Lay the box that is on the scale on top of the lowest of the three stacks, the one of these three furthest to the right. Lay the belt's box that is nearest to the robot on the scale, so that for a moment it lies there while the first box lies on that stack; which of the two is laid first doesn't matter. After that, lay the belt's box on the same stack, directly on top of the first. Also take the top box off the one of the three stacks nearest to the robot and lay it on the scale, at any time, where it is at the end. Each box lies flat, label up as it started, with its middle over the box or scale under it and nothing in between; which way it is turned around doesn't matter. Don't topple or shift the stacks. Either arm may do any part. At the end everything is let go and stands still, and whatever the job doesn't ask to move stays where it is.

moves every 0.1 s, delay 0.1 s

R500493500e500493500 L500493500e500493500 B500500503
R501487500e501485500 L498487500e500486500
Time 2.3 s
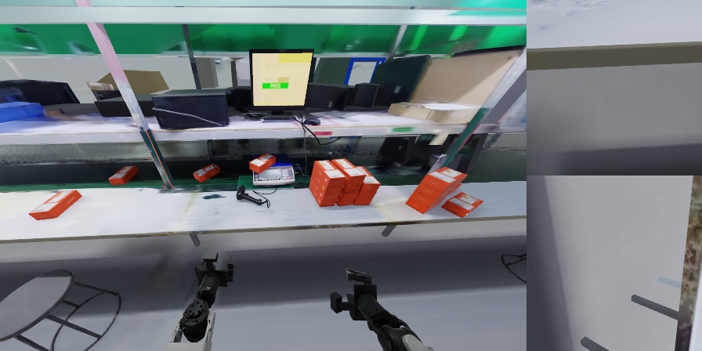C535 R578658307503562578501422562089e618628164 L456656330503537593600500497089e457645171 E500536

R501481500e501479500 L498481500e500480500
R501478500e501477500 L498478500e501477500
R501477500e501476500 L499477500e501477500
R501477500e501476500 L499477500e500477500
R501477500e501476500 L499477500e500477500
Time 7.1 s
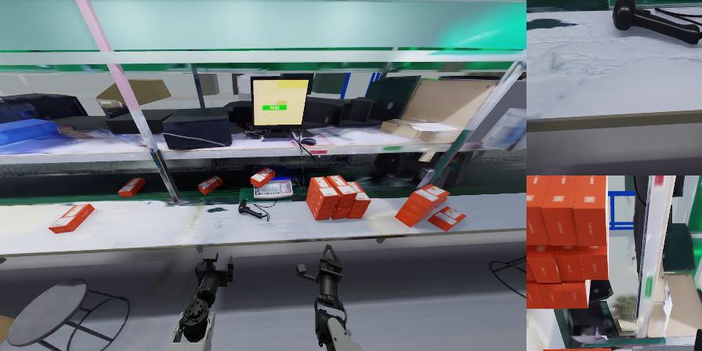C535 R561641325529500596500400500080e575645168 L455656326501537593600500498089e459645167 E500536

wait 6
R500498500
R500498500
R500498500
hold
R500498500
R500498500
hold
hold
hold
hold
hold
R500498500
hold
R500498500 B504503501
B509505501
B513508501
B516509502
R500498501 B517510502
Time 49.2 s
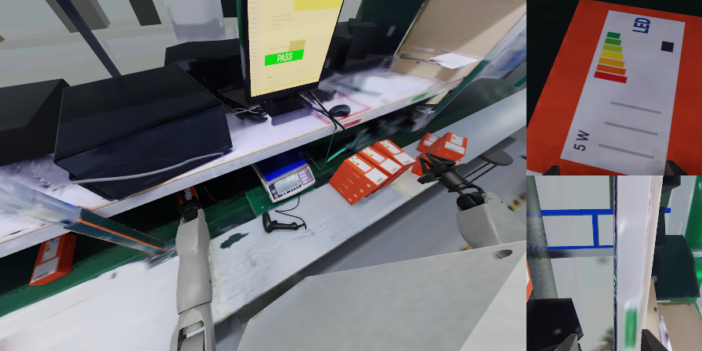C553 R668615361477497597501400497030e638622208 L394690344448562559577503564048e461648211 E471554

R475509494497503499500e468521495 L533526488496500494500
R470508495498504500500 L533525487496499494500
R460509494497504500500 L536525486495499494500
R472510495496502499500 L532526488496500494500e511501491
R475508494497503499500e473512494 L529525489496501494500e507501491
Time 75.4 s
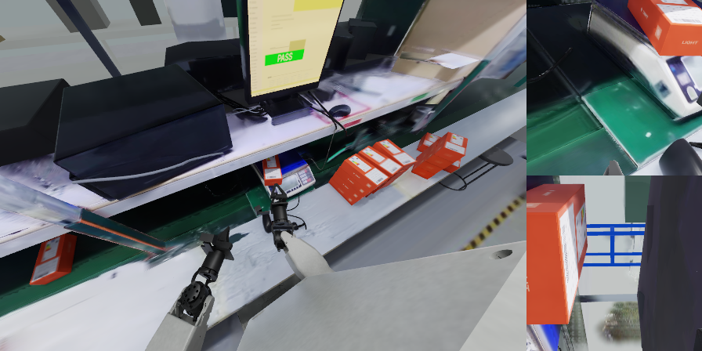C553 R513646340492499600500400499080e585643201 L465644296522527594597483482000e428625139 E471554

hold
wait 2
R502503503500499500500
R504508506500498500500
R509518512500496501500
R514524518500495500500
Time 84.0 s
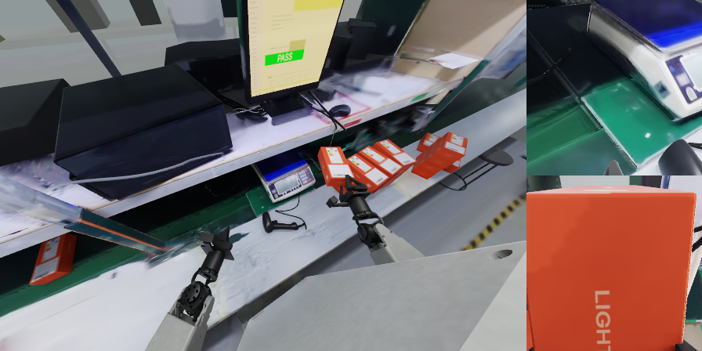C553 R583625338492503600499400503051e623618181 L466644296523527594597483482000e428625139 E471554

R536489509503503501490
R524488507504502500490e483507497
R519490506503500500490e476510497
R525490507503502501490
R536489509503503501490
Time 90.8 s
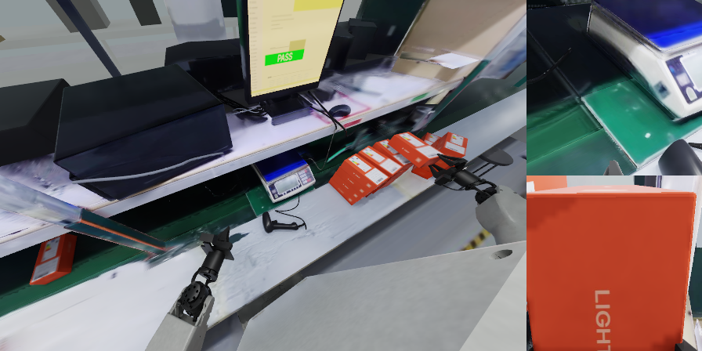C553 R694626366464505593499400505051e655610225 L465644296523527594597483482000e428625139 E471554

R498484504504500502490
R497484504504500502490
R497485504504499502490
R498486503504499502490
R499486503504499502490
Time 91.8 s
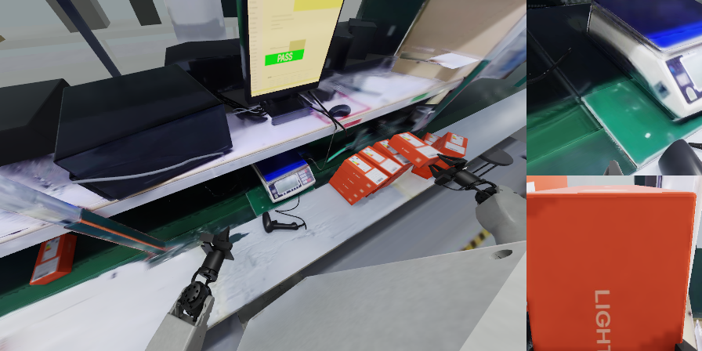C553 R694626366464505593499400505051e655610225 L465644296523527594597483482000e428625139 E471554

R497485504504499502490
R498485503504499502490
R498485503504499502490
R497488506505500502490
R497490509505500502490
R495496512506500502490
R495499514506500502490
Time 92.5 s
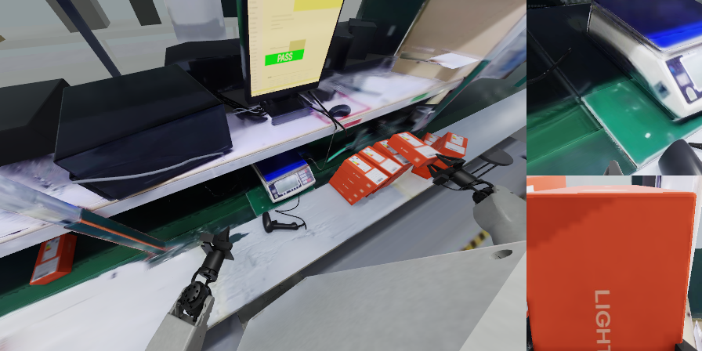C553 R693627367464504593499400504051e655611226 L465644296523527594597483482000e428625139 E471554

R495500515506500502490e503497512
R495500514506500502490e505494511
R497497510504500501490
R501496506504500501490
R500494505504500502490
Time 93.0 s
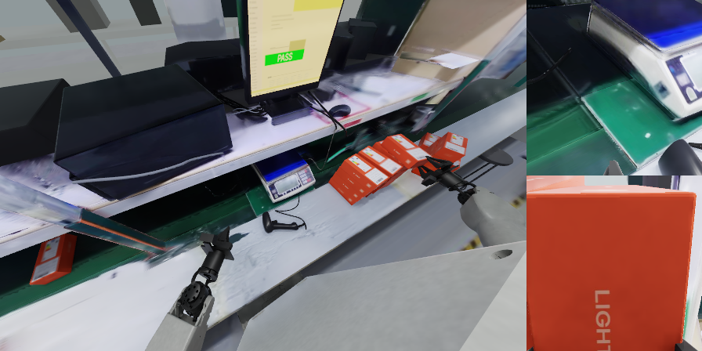C553 R691634371464501593500400501051e655611230 L465644296523527594597483482000e428625139 E471554

R499493505504500502490e506492504
R498490505503500501490e508489502
R499488504
R500488503502499501540
R499489503503499501540
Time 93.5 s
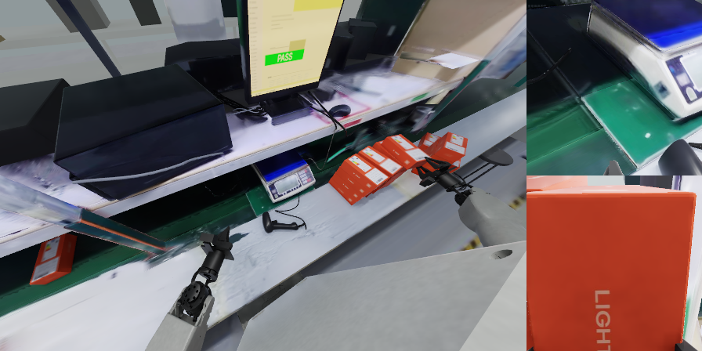C553 R691635371465499594501400499055e656610230 L465644296523527594597483482000e428625139 E471554

R499491504502499500530
R498494503501499500509
R498495503
R498495502
R497495503
R497495503
R498495502
R498495501
R498496500
R499496497
R501495493
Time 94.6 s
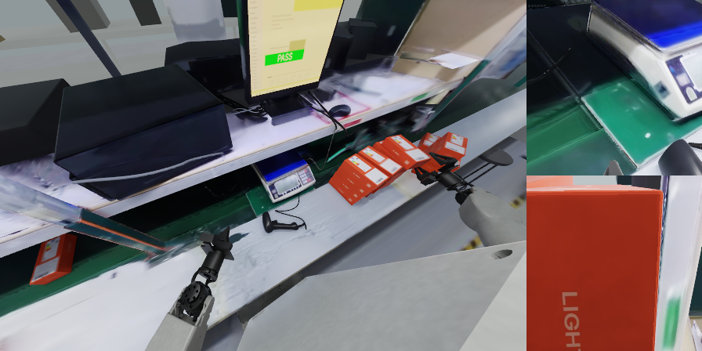C553 R691633372464497593501400497088e656610230 L465644296523527594597483482000e428625139 E471554

R504495488
R505498484
R505498481
R506496479
R506489478
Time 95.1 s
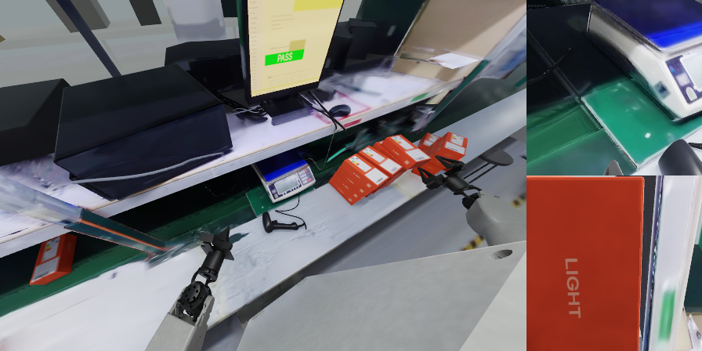C553 R694632366464497593501400497088e656608226 L465644296523527594597483482000e428625139 E471554

R506484479
R504479483
R503476487
R500480492
R499484495e495503494
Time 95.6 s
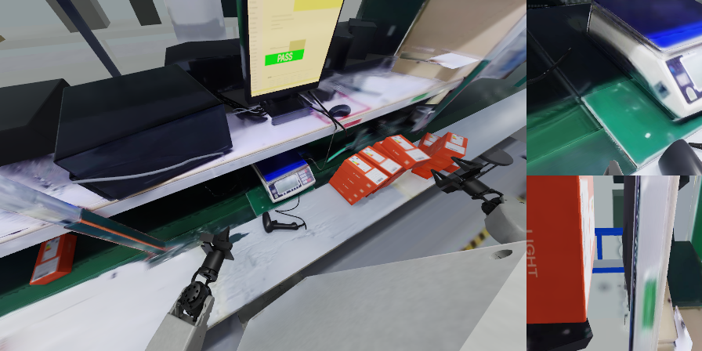C553 R698624357465497594501400497088e657605218 L465644296523527594597483482000e428625139 E471554

R498492497e494506498
R497496499
R497498501
R497497501
R497497501
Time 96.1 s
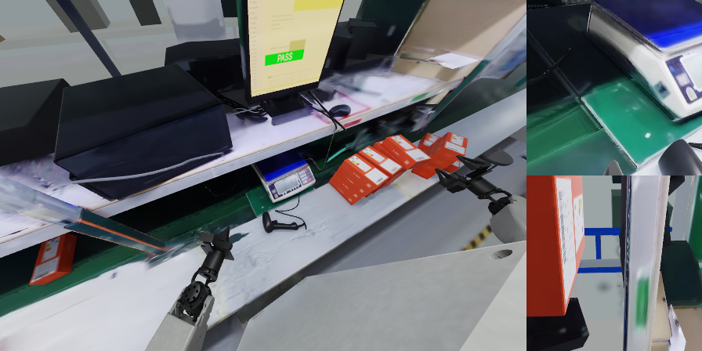C553 R698621356464497593501400497088e656606217 L465644296523527594597483482000e428625139 E471554

R498497501
R498496501
R498496501
R498497501
R498497501
R498497501
R498497501
R498496501
R498497501
R499497501
R499497501
R499497501
R499497501
R499497501
R499497500
R499498500
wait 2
R500498500
R500498500
R498499504
R496499508
R492500515499501500500
R489500520
R487499524499500499500e497507516
R487498526e497508519
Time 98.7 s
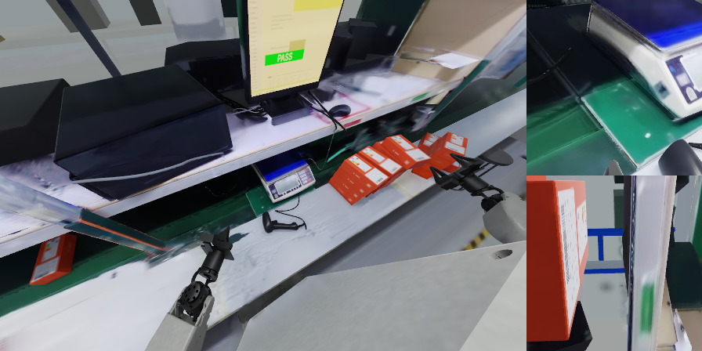C553 R695623361465498594501400498088e656607219 L465644296523527594597483482000e428625139 E471554

R489496525
R491497523
R493498519
R493497518
R495498513
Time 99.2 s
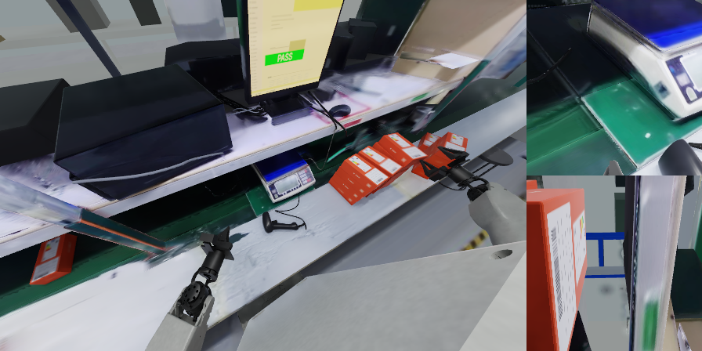C553 R690622371464498593501400498088e656610226 L465644296523527594597483482000e428625139 E471554

R497498510
R501498500
R503498493
R499501483
R496504474499502500500
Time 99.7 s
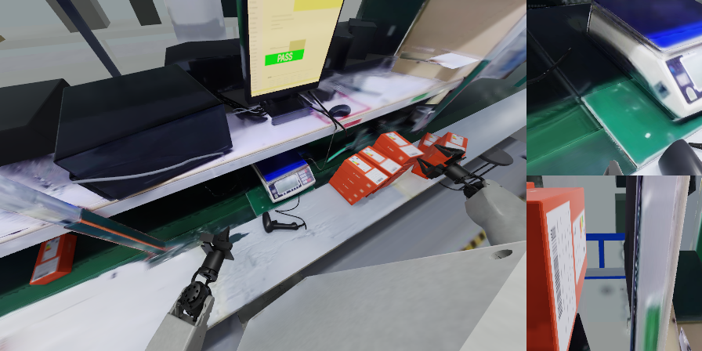C553 R689622373464498593500400498088e655610227 L465644296523527594597483482000e428625139 E471554

R486507469499504500500
R480510469499505500500
R481508475499503501500e477515470
R478508478499503501500e475517474
R473506480500503501500
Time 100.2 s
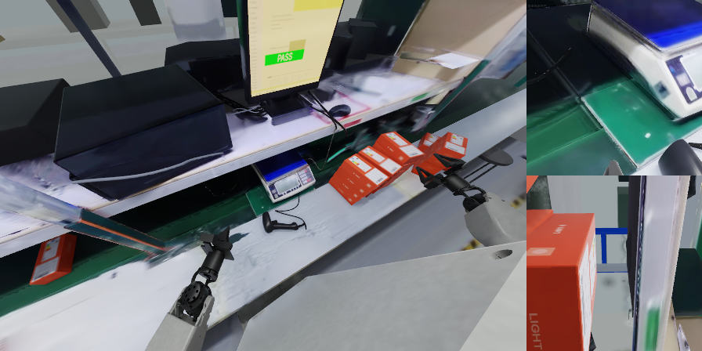C553 R681625361468499595500400499088e649614213 L465644296523527594597483482000e428625139 E471554

R469505478501503500500
R481506484e477513482
R481507483e475514483
R476506482
R469505479
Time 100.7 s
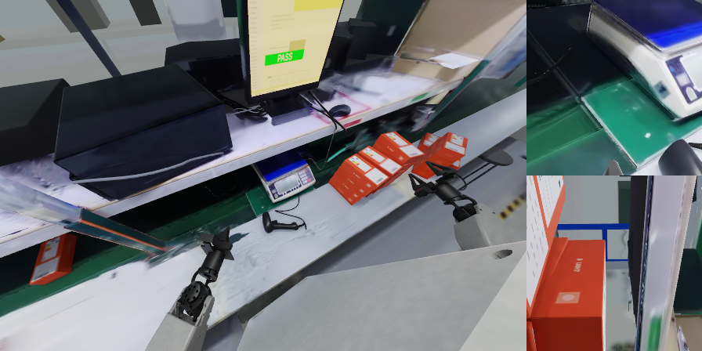C553 R669627353470498596500400498088e638620203 L465644296523527594597483482000e428625139 E471554

R481506484
R481507484e477508484
R476505482e473509483
R472504480500500501500
R479505485
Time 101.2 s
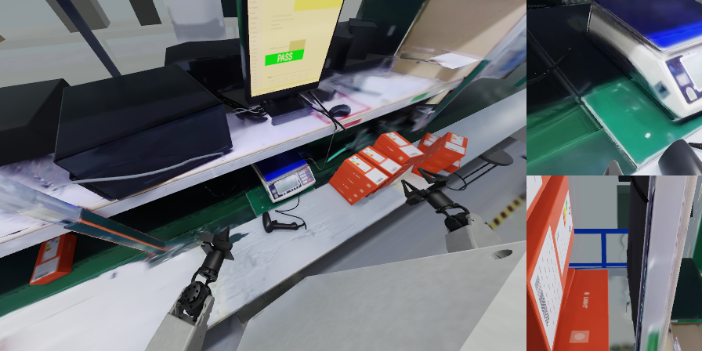C553 R657629345470498595500400498088e627624195 L465644296523527594597483482000e428625139 E471554

R485504488
R488502489e483504491
R487501490e482504492
R489504490500500500500
R491503493
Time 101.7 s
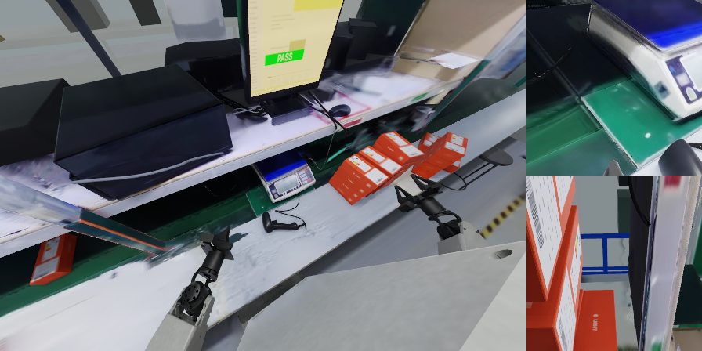C553 R649631339470498595501400498088e619626189 L465644296523527594597483482000e428625139 E471554

R493501495
R493500495
R494501495
R494502494
R494502494
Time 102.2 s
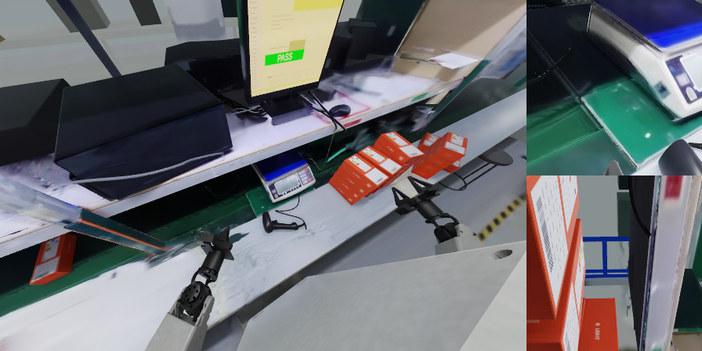C553 R645632337469498595500400498088e616626187 L465644296523527594597483482000e428625139 E471554

R496501496
R499501497
hold
hold
hold
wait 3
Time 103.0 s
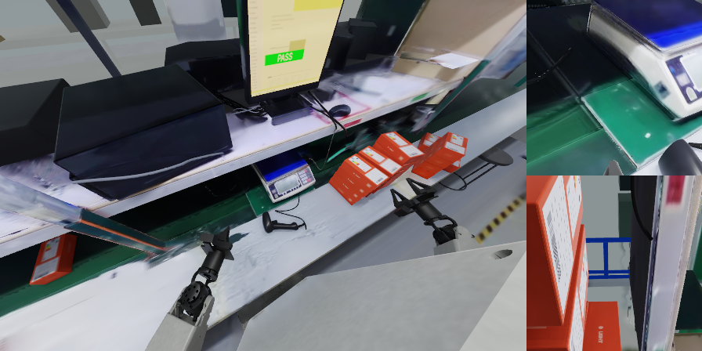C553 R644633336469498595500400498088e615626186 L465644296523527594597483482000e428625139 E471554

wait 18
R497500503
R495502506499499500500
R491504512
R489504517
R486502522
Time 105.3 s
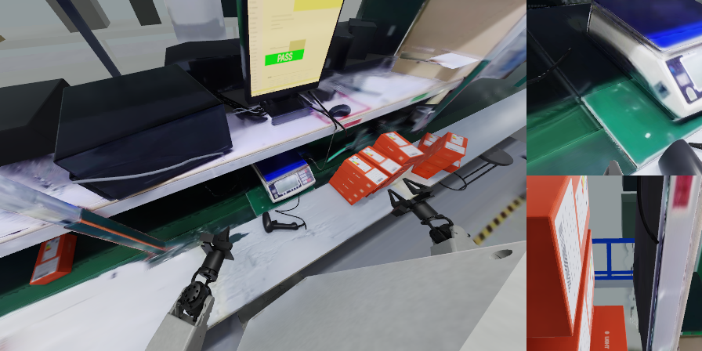C553 R641634338469499595500400499088e615627186 L465644296523527594597483482000e428625139 E471554

R485502523499500500500
R487500522
R488497521
R488497521
R487496522
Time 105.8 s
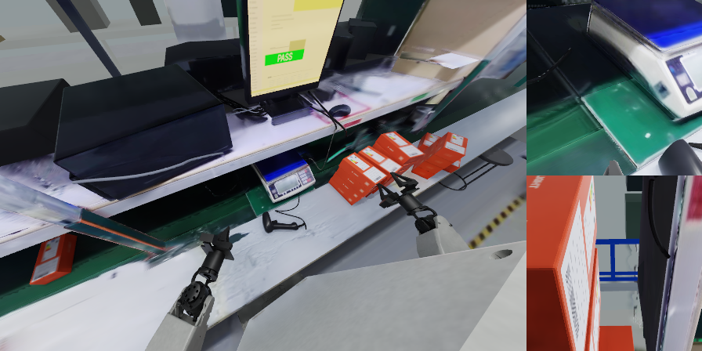C553 R635636347470501595500400501088e614631193 L465644296523527594597483482000e428625139 E471554

R487496522
R488496522
R489496520
R490496518
R493496513
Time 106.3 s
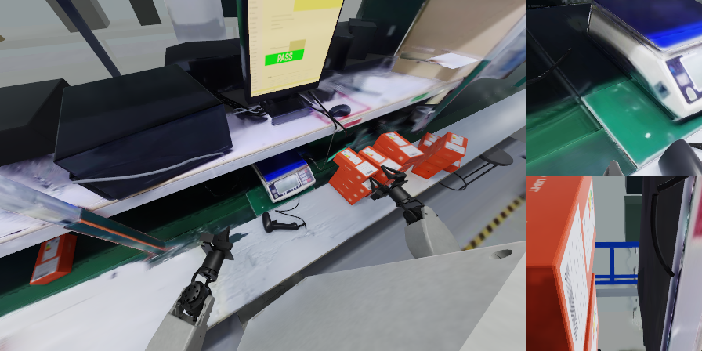C553 R629636356469500595500400500088e614634200 L465644296523527594597483482000e428625139 E471554

R495496509
R499496501
R501495495
R504488489500501500500
R505481485500503500500
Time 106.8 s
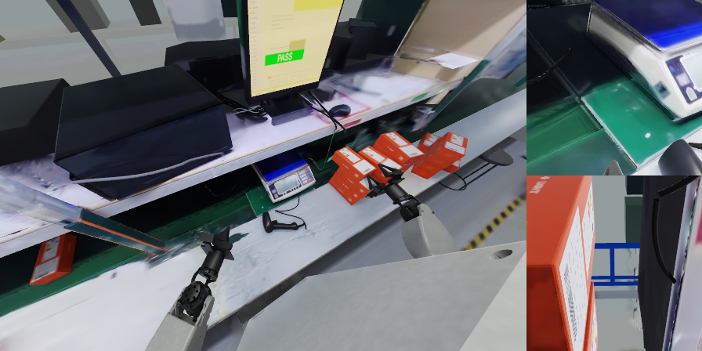C553 R628635357469500595500400500088e614635201 L465644296523527594597483482000e428625139 E471554

R503470487500506500500
R500464492500508500500
R489464506501509501500
R481467517501510501500
R474478525501510501492
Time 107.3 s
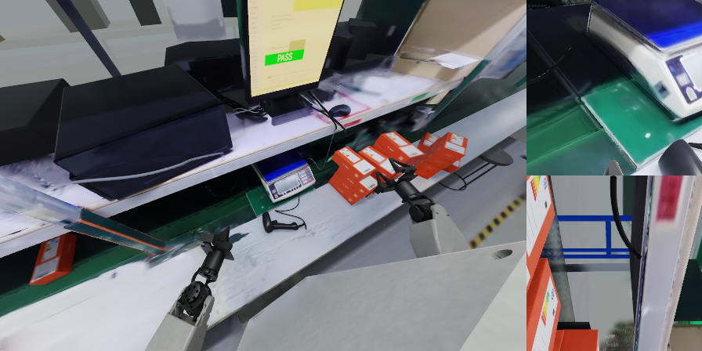C553 R629622355482501598499400501088e610635197 L465644296523527594597483482000e428625139 E471554

R469486526502509501492
R474492524501508501495
R473496520501509501500e484510518
R470497518501511500500e483509515
R470497515501510500500
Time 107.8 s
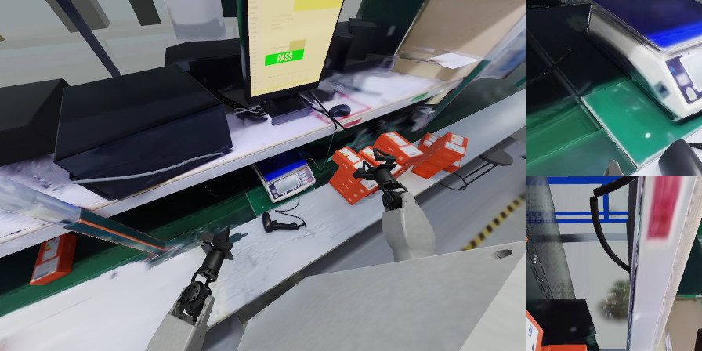C553 R615619366500501600500400501080e599642207 L465644296523527594597483482000e428625139 E471554

R470499512501511501500
R467503509501513501500
R468505506500512502500e482504508
R470511507500512502500e489503510
R478514509500512499500
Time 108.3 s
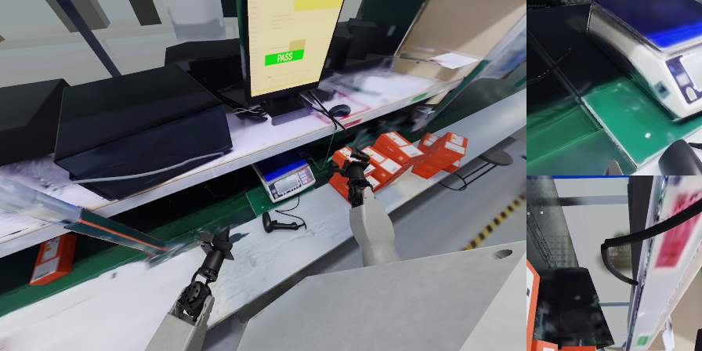C553 R598621370520500598501400500080e586646211 L465644296523527594597483482000e428625139 E471554

R483515509500512499500
R483516510500509502500e491503515
R488514508500507502500e504501513
R496512508500505499500
R501507507500505499500
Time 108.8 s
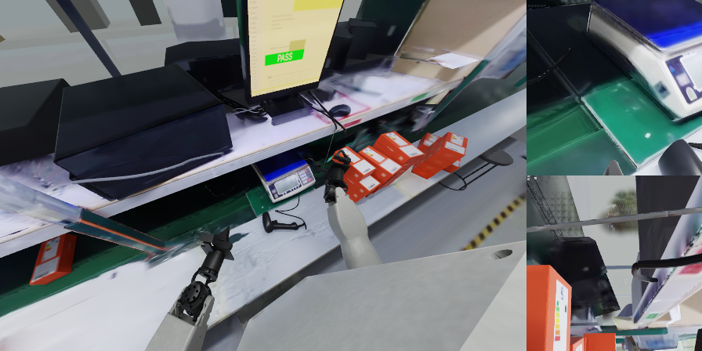C553 R589629373536500593501400500080e582648216 L465644296523527594597483482000e428625139 E471554

R496506507500503500500e501501510
R495504505e503500507
R497504504500502500500
R500504504
R498505505500503500500
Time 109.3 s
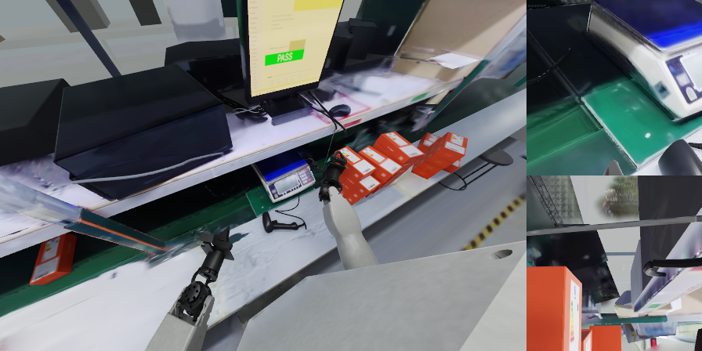C553 R588632375541500591500400500080e582649219 L465644296523527594597483482000e428625139 E471554

R498505505
R498503503
R499501502
hold
hold
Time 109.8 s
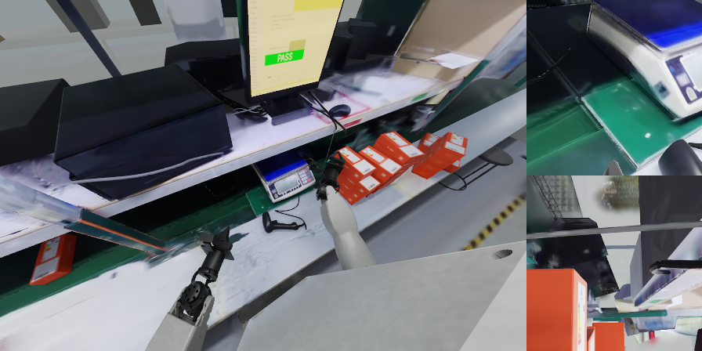C553 R588634377543500590500400500080e580649221 L465644296523527594597483482000e428625139 E471554

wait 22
R502503502500502500500
R504507504500504500500
R508516509500507500500
R511522512500508500500
R515524517500509500500
R517522519500510500500
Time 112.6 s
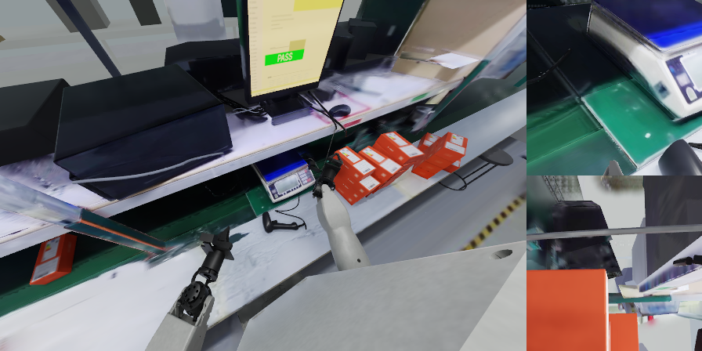C553 R592641380551499586499400499080e576650226 L465644296523527594597483482000e428625139 E471554

R517515522500509501500
R516507523500506501500
R515501522500503500500e488499525
R516497521500503500500e490499523
R512496517
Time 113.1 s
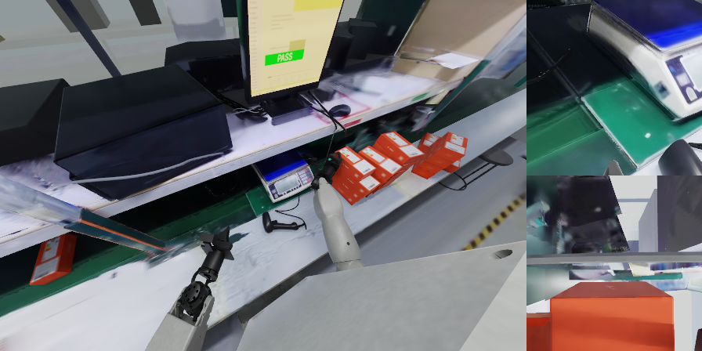C553 R601648390561500579500400500080e570651238 L465644296523527594597483482000e428625139 E471554

R506498514
R504499508500500500460
R503499504500500499460
R502498501500500500473e494498501
R501497500500500500488e494498500
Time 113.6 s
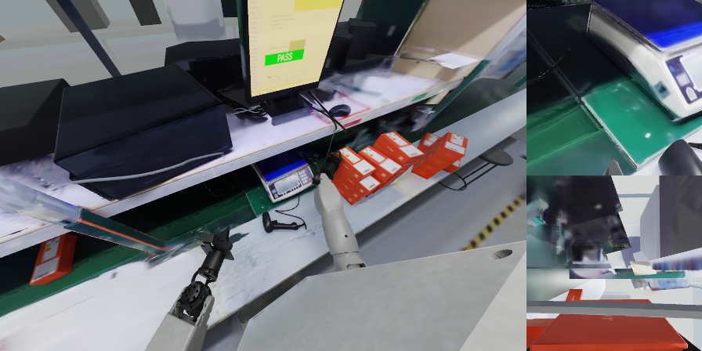C553 R603648395561501579500400500052e569651243 L465644296523527594597483482000e428625139 E471554

R501496500500500500490
R499495500500500499490
R500490500501500499490
R500484500
R500479500
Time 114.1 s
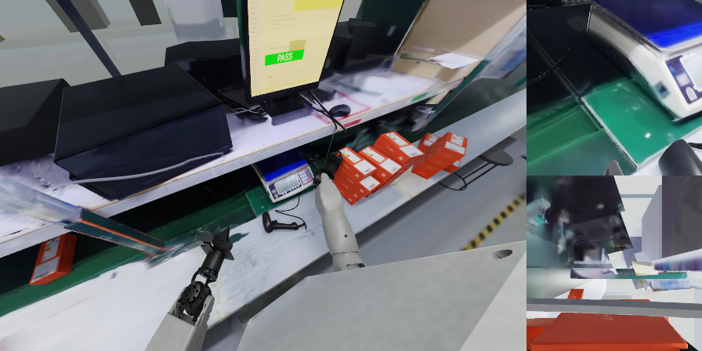C553 R604649395561502579501400502051e568651244 L465644296523527594597483482000e428625139 E471554

R500474500
R501474500502500498490e497498501
R503477500502500498490e496498502
R500484500
R499488500
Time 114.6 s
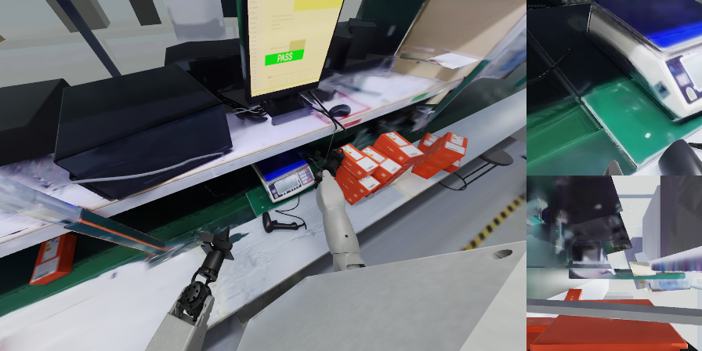C553 R604643395561503579502400502051e568651244 L465644296523527594597483482000e428625139 E471554

R499490501
R499490501502500498490
R500490501502500498490
R500489501502500497490
R500490501502500497490
R500490501
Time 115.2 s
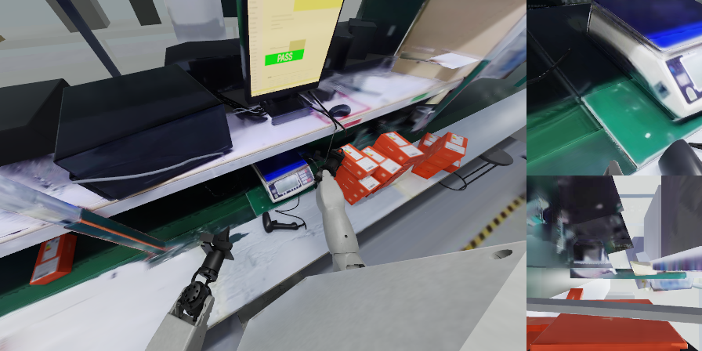C553 R603643395561503579502400503051e567651244 L465644296523527594597483482000e428625139 E471554

R500490501
R500490500
R500490500
R500491500
R500492501
R500492501
R500492501
R501493500
R501493500
R500493500
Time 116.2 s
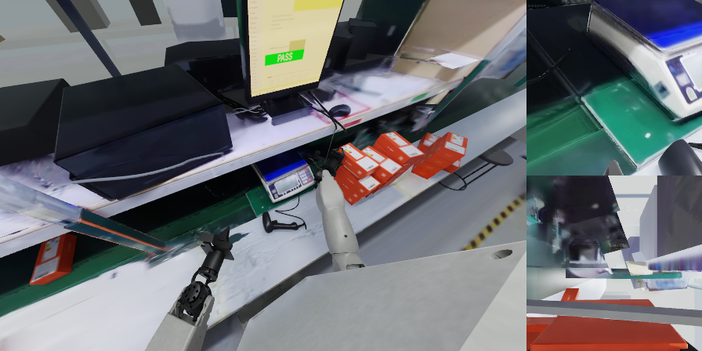C553 R603642395562502579501400502051e567651244 L465644296523527594597483482000e428625139 E471554

R500494500
R500494500
R500494500
R501494500
R501494500
R500495500
R500496500
R500496500
R498495496
R495494492501499500490
R490493483501497500490
R485494476500495500490
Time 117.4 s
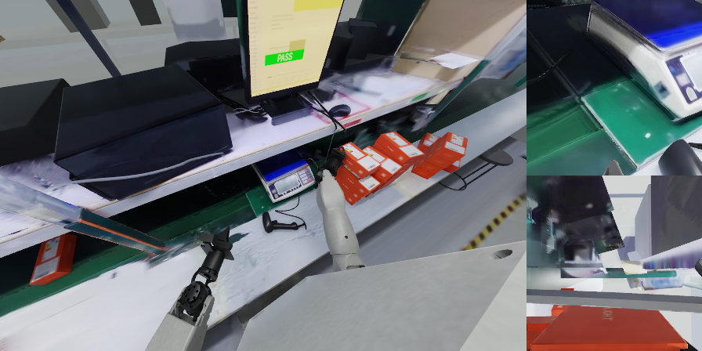C553 R603639393561500579500400500051e567651241 L465644296523527594597483482000e428625139 E471554

R480497470499492500490
R478499468499491500490
R483498474500493500490e519496468
R481499476500492500490e525495470
R478496476500489499490
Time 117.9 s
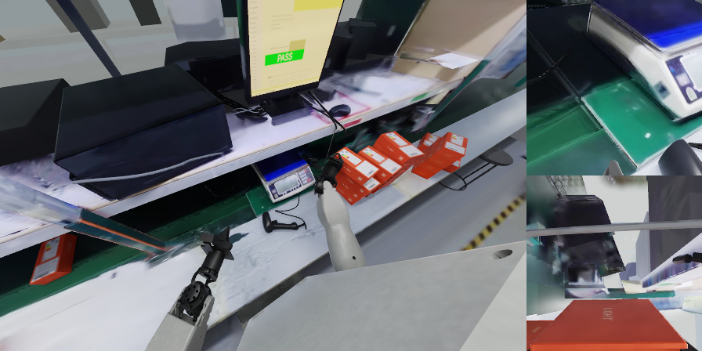C553 R592639381550501586502400501051e571650226 L465644296523527594597483482000e428625139 E471554

R480493476501489498490
R477498478500489499490
R472502479499488500490e533491476
R470500480500487500490e537490480
R470499484501487498490
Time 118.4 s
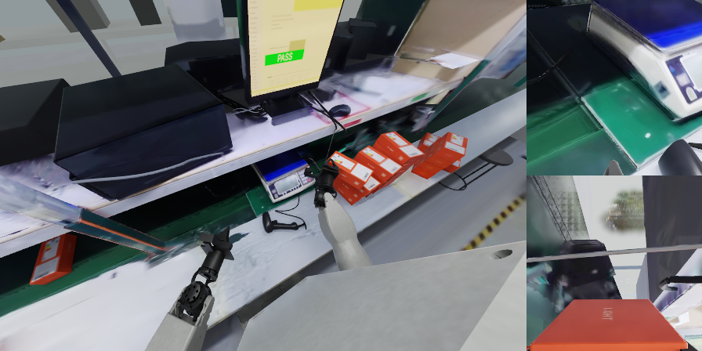C553 R578638371532501595502400501051e581648214 L465644296523527594597483482000e428625139 E471554

R475501487500489498490
R467502489500489500490e522493494
R461502491500487501490e522494498
R466501494501488499490
R469501495501490499490
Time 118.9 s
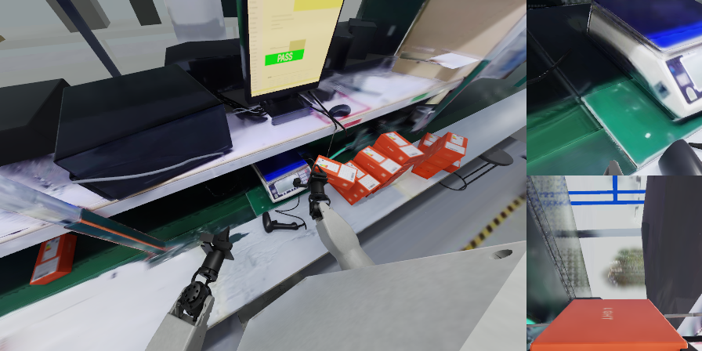C553 R561640365511501599501400501051e592645209 L465644296523527594597483482000e428625139 E471554

R478500497501493499490
R475503498500493500490
R471503499500493500490
R464503499500491500490
R474500500501494500490e503500508
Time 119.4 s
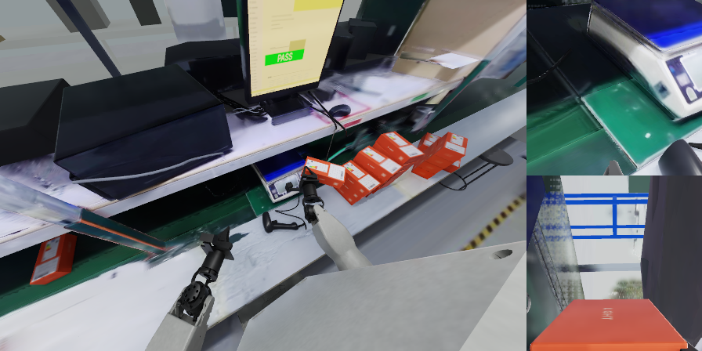C553 R548642363498501600501400501051e593645210 L465644296523527594597483482000e428625139 E471554

R477500502501496499490
R474502504501496499490
R465503505501495500490
R474501503500496501490
R476500505501497500490
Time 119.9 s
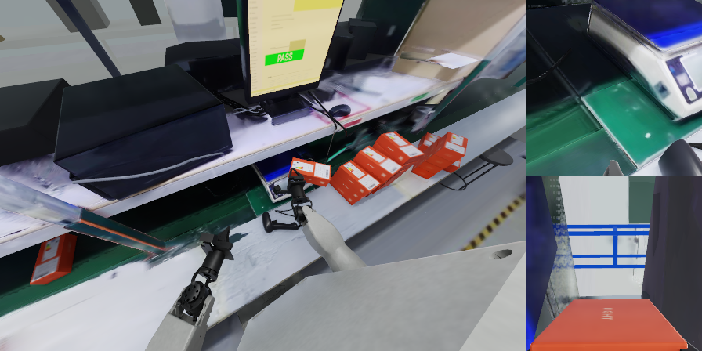C553 R532644364488501599500400501051e591647215 L465644296523527594597483482000e428625139 E471554

R473502506501498500490
R465504508500497500490
R473500505
R476500506501498501490
R472503507501498500490
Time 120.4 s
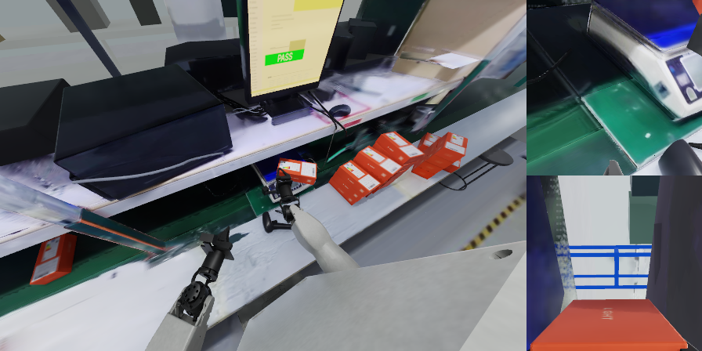C553 R518646366483500599500400500051e586649220 L465644296523527594597483482000e428625139 E471554

R464505508500497500490
R474500505
R477499509
R474503513500499501490e488502522
R471503514e488502525
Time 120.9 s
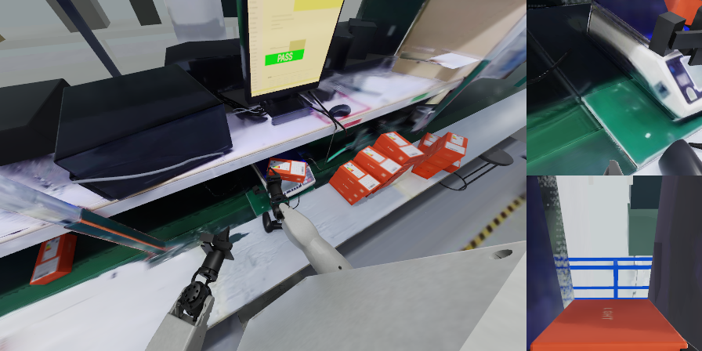C553 R506649369480501598500400501051e579650226 L465644296523527594597483482000e428625139 E471554

R469503517
R473502522502499500490
R480502521
R477501520
R474502523
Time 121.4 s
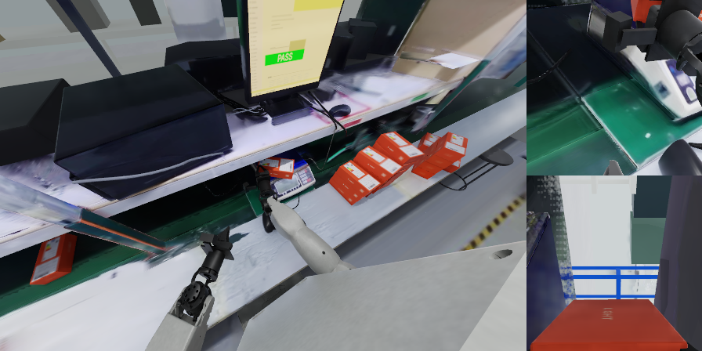C553 R493653377478500598499400500051e571651238 L465644296523527594597483482000e428625139 E471554

R478503519e487498526
R480502517e490497525
R482503518
R489510517
R491511511
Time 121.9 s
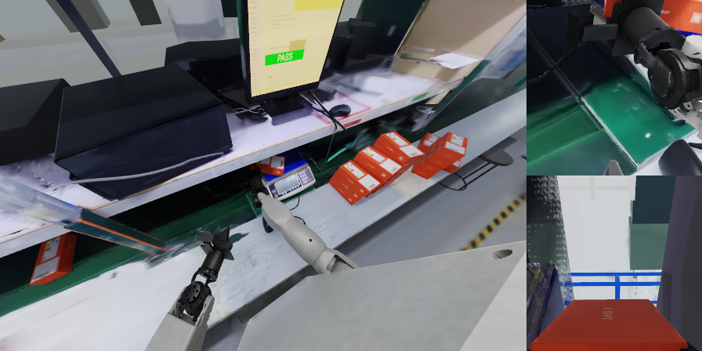C553 R483658385477500597499400500051e564651248 L465644296523527594597483482000e428625139 E471554

R493508503
R496509501e502498507
R498505500e505498507
R499502501
R503499503
